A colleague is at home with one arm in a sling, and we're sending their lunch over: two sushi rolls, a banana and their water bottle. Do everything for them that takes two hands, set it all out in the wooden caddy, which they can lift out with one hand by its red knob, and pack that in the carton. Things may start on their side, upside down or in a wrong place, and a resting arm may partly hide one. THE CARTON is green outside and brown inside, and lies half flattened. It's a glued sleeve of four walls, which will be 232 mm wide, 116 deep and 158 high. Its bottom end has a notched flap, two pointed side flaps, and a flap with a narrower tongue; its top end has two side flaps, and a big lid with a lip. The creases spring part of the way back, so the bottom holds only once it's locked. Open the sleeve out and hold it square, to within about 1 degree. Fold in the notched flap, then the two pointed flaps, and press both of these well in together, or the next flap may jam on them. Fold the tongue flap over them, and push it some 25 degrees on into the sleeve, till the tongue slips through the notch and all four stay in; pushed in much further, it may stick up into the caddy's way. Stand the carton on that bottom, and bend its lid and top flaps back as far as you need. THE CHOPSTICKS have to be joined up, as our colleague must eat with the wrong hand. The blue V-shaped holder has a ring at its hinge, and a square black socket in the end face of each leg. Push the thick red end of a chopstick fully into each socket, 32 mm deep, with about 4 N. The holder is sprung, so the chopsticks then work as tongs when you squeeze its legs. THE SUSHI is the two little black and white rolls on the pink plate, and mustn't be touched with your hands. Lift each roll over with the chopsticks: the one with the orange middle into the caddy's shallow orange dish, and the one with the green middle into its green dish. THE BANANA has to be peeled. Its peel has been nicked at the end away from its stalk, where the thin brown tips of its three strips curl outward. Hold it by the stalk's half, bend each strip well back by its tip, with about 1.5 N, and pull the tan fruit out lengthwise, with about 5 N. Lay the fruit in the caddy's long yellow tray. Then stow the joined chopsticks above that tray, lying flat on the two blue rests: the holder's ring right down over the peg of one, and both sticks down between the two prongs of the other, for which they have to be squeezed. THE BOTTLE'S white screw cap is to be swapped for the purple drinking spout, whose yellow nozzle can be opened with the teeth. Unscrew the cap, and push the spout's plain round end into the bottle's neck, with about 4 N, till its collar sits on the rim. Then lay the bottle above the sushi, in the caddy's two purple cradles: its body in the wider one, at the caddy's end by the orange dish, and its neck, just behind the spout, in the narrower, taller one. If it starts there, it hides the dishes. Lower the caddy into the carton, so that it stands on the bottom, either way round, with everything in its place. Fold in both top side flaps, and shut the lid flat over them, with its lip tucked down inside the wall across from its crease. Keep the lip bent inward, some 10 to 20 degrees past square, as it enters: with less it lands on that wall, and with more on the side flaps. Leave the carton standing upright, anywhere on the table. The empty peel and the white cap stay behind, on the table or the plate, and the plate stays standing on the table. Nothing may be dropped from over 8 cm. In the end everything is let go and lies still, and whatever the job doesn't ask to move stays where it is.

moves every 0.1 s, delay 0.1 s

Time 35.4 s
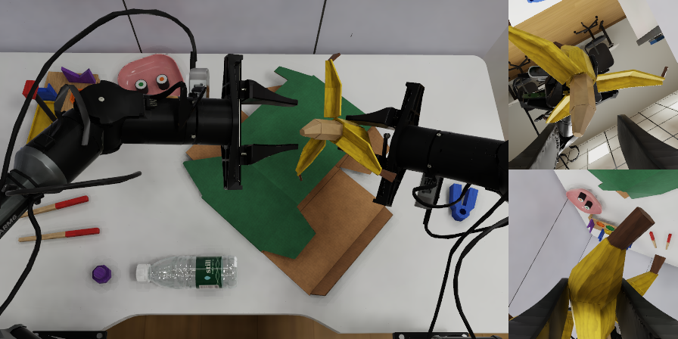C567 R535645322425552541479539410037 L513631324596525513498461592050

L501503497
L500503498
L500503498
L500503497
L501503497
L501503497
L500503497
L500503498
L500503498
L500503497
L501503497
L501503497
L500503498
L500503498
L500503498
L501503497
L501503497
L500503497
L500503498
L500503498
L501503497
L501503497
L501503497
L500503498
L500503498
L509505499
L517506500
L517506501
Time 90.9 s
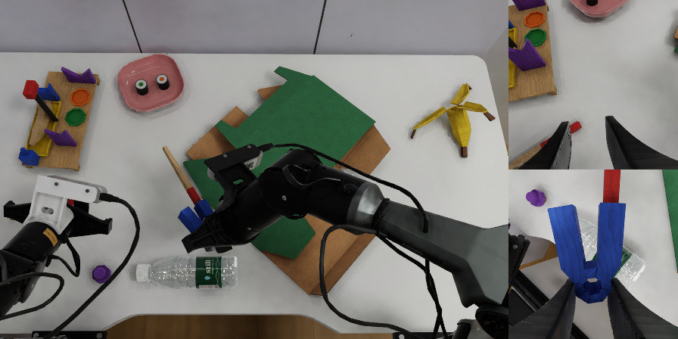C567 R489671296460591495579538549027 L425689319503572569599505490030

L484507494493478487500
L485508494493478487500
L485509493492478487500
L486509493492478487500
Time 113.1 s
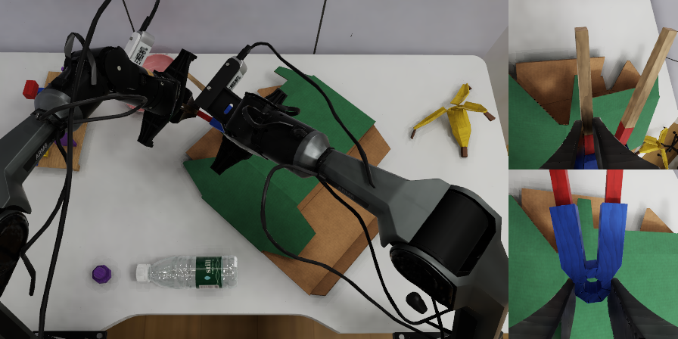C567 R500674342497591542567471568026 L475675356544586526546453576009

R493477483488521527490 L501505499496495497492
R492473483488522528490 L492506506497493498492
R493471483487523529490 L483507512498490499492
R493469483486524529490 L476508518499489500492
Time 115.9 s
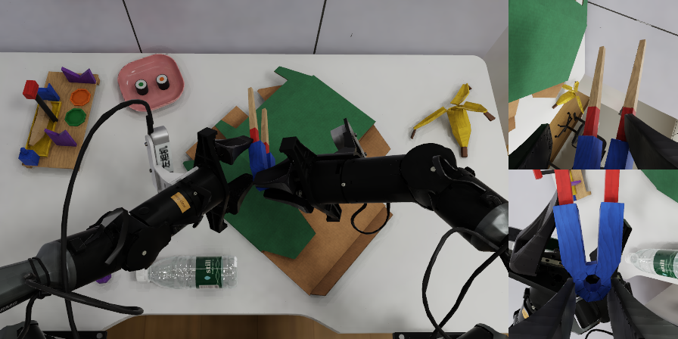C567 R508652307418556514549580466026 L498659324566535567489417554062

R501497497492508510490 L507482472507504490500
R502498498492508509490 L506484474507504491500
R501498497493506507490 L502488481505502492500
R501497495494504506490 L498493488503500493500
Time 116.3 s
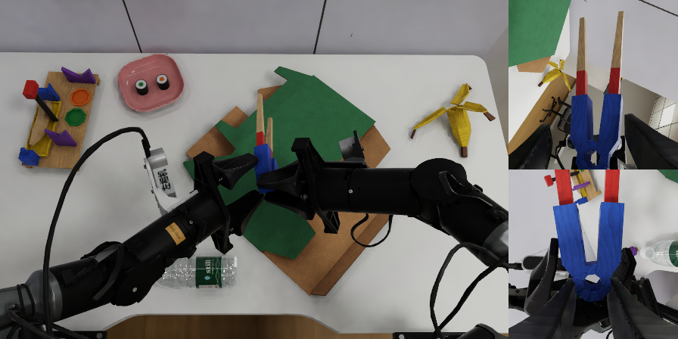C567 R509651306415549518538582457026 L500653315572523565483414549062

R500498495496503505490 L498495493502499495500
R500498494495504506490 L498498498501499497500
R501498493493505507490 L498499500
R501497492493505508490 L498500501
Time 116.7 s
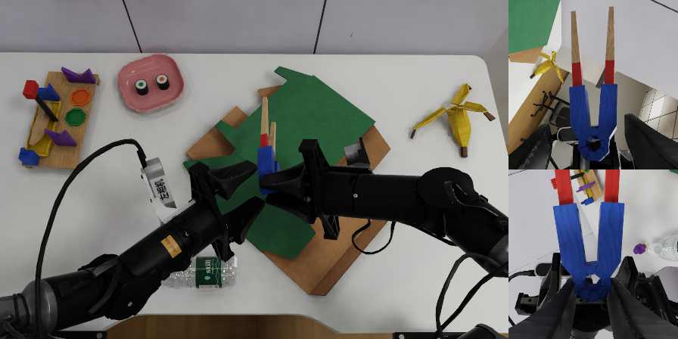C567 R509650305414546520533582453026 L500652313573519566480414547062

R500496491492505509490 L498500501
R500496492493504508490 L499501501
R499498494495502506490 L499501502
R498500495497501504490 L499501502
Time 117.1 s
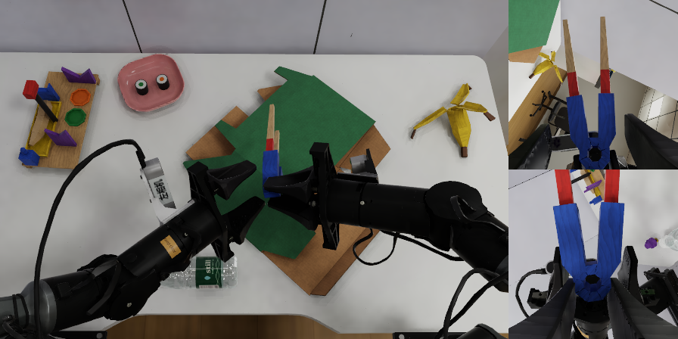C567 R510649303412541523523581446026 L500652313573518566479414547062

R498501496498500502490 L499501501
R498501496 L499501501
R498501497 L499501501
R498501496 L499501502
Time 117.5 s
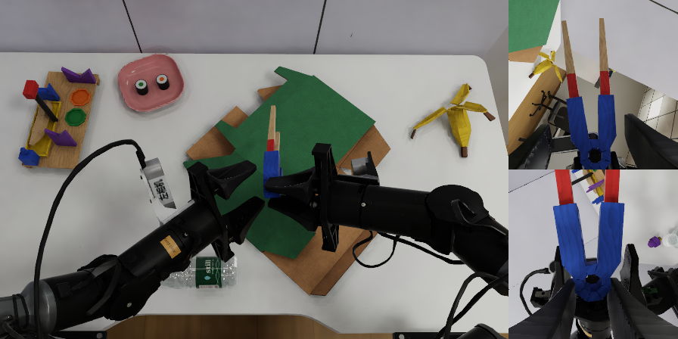C567 R510649302411540524522581445026 L500652313573518566479414547062

R498501496 L499501502
R498501496 L498501502
R498502496 L498501502
R498502496 L498501502
R498502497 L498501502
R498501497 L499501502
R498501497 L498501502
R498501497 L498501502
R498501498 L499501502
R498501498 L499501502
R499501498 L499501502
R499501498 L498501502
R499501498 L499501502
R499501498 L499501502
R499501498 L499501502
R499501498 L498501502
R499501498 L498501502
R499501498 L499501501
R499501498
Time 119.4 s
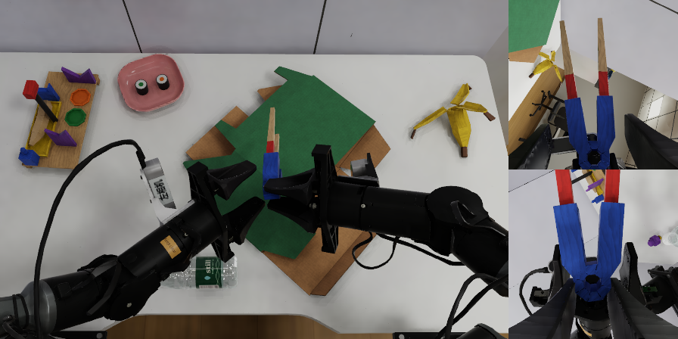C567 R510649302411540523521580445026 L500652313573518566479414547062

R499500498 L499501501
R499500499 L499501502
L499501501
R499500499
L499501501
R498500499 L504503508499496503500
L508505514498492505500
L509504514498492505500
L510505512498494504500
L510505511498496503500
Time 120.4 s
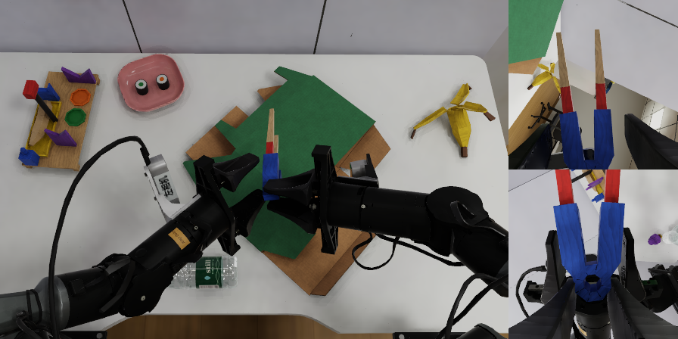C567 R510649302411539523521580445026 L501653317566522571479414547062

L510504510499497502500
L509503508499497502500
L509503507
L509503507
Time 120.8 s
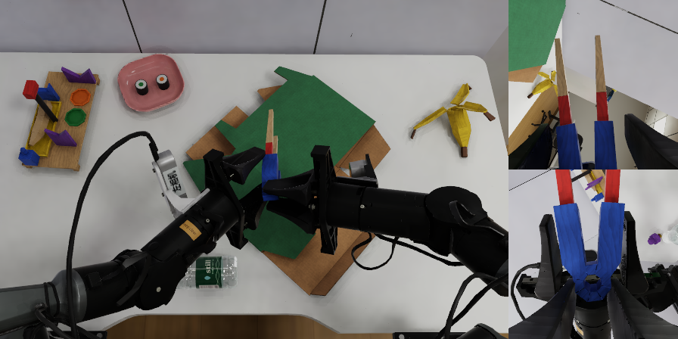C567 R509649302411540523521580444026 L503654320563525573479414547062

L509503508
L508502507
L506500504
L505500503
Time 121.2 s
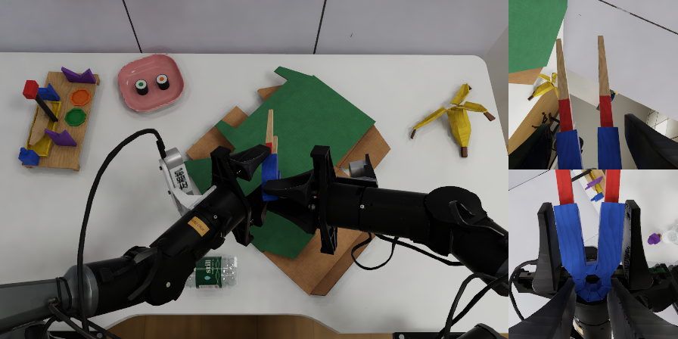C567 R509649302411540523522580444026 L505655321563525573479415548062

L504500503500500501483
L504500502500500501483
L503500502501501501491
L503500502
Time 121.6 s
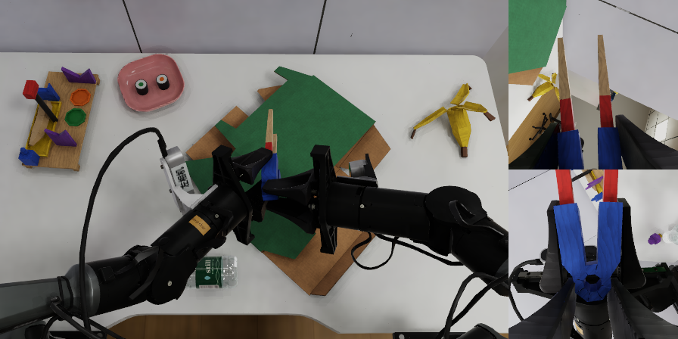C567 R509649302411539523521580444026 L505655321563525573479414547047

L503501502
L503501501
L503501501
L503501501
L503501501
L503501501
L503501501
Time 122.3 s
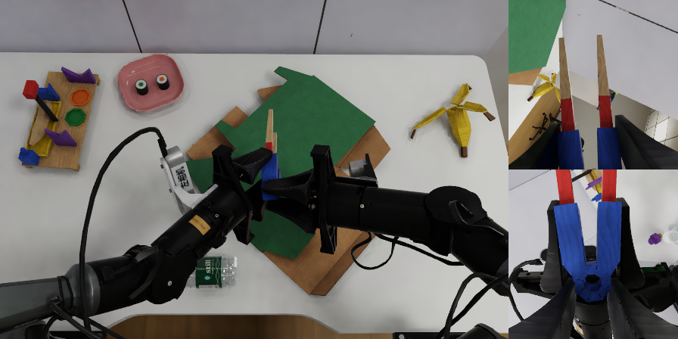C567 R509649302411539523521580444026 L505655321563525573479414547046

L503500501
L502500501
hold
L502500501
L502500500
L502500500
L502500500
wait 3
R500500499500499500521
R500500499500499500521
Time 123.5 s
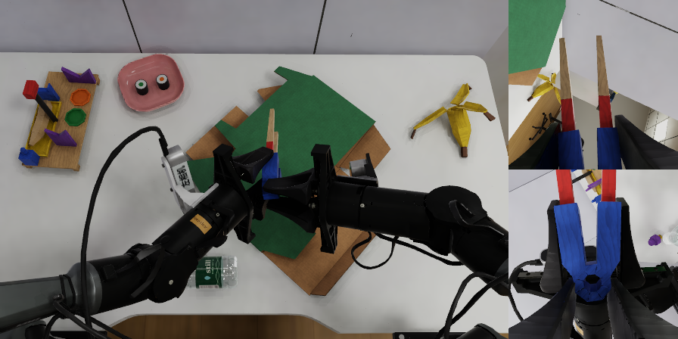C567 R509649302411540523521580444029 L505655321563525573479414547046

R500500499500499500517
R501501502
R502502503
R502502504
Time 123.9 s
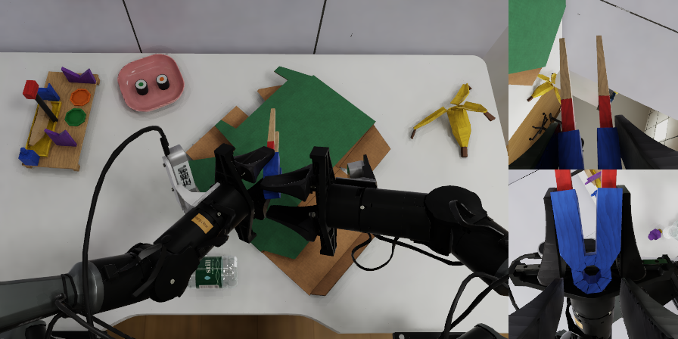C567 R509649301410539521522580444046 L506655322563525573479414547046

R502502504
R514497501
R526493498
R535493500500506495500
R538496504499508490500
R535501511499512485500 L506502507502504506500
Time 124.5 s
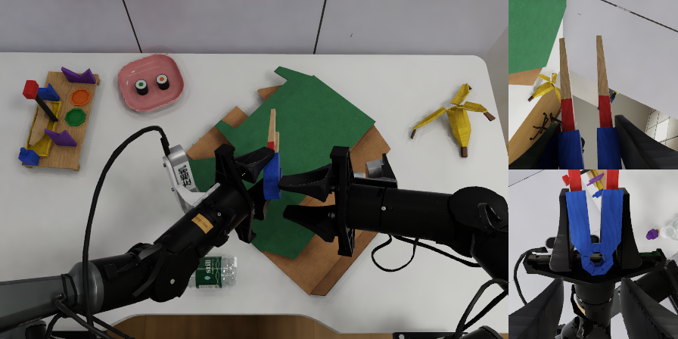C567 R517646300412542523523580445046 L506655322563525573480414547046

R532502518500515482500 L513505514504508513500
R530502522501517481500 L515508519505511518500
R531502526501518481500 L515511520506512521500
R531501527502518481500 L510514521506512521500
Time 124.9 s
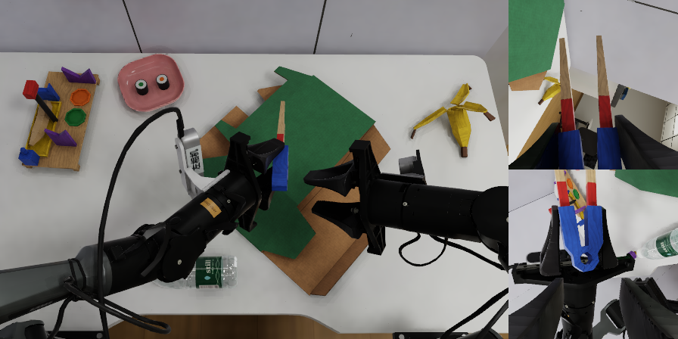C567 R525646302424557530532574441046 L510656326566531569495411545046

R531500527502518481500 L508515522506512521500
R531499527503518481500 L503516524505512522500
R531498527504518482500 L500516524505512522500
R531498527504518482500 L495517525505512522500
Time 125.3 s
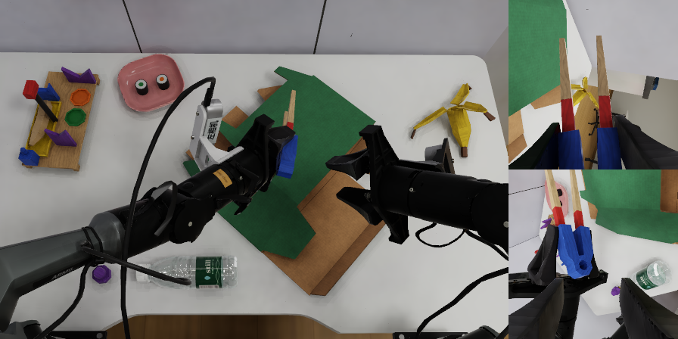C567 R534646307444572541539566436046 L512660334566542562522410538046

R530499527504518482500 L492518526505511522500
R529499526503517482500 L487518526504511522500
R528499525503517481500 L484519527504511522500
R528499525503516482500 L480519527503510522500
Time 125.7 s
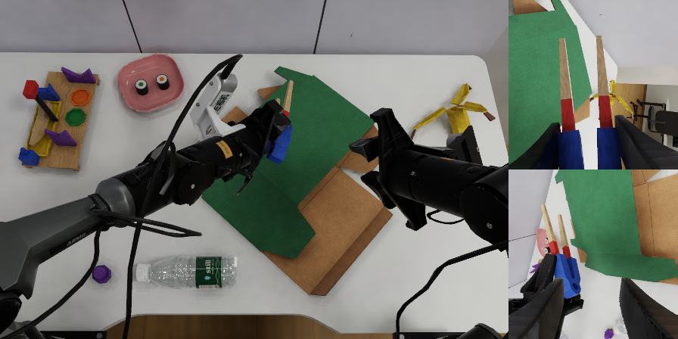C567 R543645314472582550541557429046 L509666343561557556551418528046

R528498524503516482500 L477519527503510523500
R519498518503510488500 L472519526501509522500
R509498511503506494500 L469519526501509522500
R502498507503502499500 L478514518501507516500
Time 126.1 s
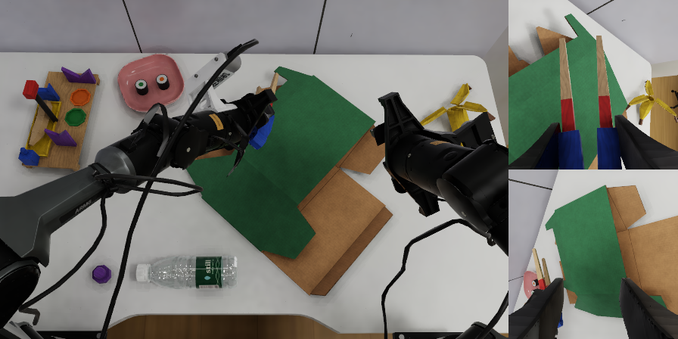C567 R549645318493584553541551425046 L501671352551569551572433519046

R499497506 L477513516500506515500
R498498505 L472514518500506516500
R498498505 L476512515499505514500
R498498506 L471512516498505515500
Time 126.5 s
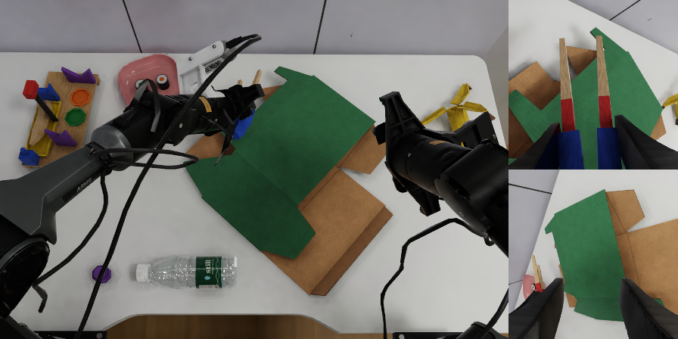C567 R549645319493584553541551424046 L493676358542577548583446513046

R498498506 L467512517498505516500
R498498505 L470511515498505514500
R498498505 L466511515498504515500
R498497506 L463512514497504515500
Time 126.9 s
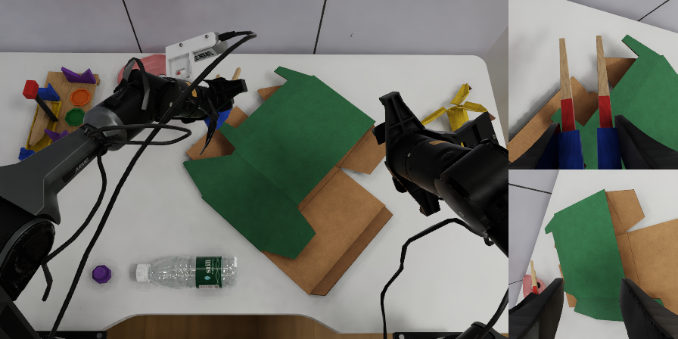C567 R549645318493584553541551424046 L484679363532584544591460509046

R499498506 L464511513497504515500
R499497506 L462510512496504515500
R498498505 L460509511495504515500
R498498505 L461509510495504514500
